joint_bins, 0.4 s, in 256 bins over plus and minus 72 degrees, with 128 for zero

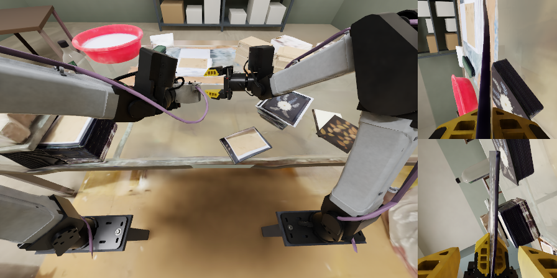R joints 19 118 69 30 -54 97, 437 -13 170, 25 95 -18, -40 -7 -91, 48. L joints -39 93 52 10 -33 71, 402 107 174, 91 -2 -42, -42 -1 -91, 4. Camera -18 -3 461, 58 -2 -81, -2 -100 1

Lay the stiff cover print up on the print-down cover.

128 128 128 128 128 128 131 128 128 129 127 128 127 0
